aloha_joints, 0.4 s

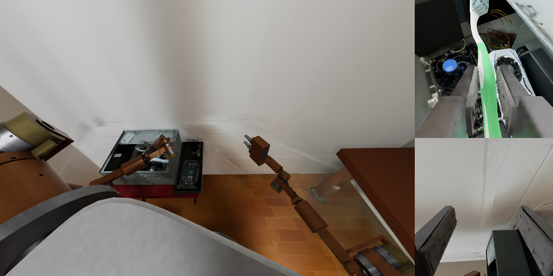R joints 135 -96 -118 -48 137 14 -29, 704 41 276, 64 76 -10, -4 -10 -99, 44. L joints 72 85 -69 -95 24 119 -110, 444 593 223, 4 72 -70, 100 -5 0, 12. Base. Head 23 49. Camera 114 22 919, 60 28 -75, 38 -92 -4
[1.264, 1.482, -1.203, -1.654, 0.425, 2.081, -1.925, 0.14, 2.348, -1.667, -2.062, -0.833, 2.393, 0.250, -0.503, 0.53, 0.000, 0.000, 0.000, 0.398, 0.852]

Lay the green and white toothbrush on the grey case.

[1.219, 1.469, -1.218, -1.597, 0.402, 2.055, -1.914, 0.09, 2.348, -1.667, -2.062, -0.833, 2.393, 0.250, -0.503, 0.52, 0.000, 0.000, -0.001, 0.398, 0.851]
